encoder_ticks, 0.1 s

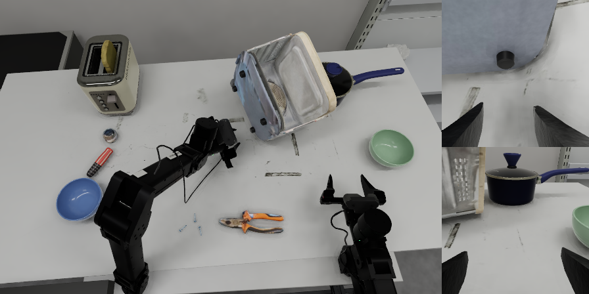R joints -1 3 1 -10 4 -3, 236 -330 78, 98 -13 -17, -12 -99 5, 88. L joints -33 108 67 9 16 44, 413 -11 62, 50 -68 -54, -86 -29 -42, 44. Camera -41 53 857, 47 -2 -88, -7 -100 -2
2035,2082,2063,1938,2096,2019,88,1675,3272,2807,2151,2233,2548,44

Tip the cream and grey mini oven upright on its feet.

2035,2082,2063,1938,2096,2019,88,1660,3291,2814,2191,2214,2540,43
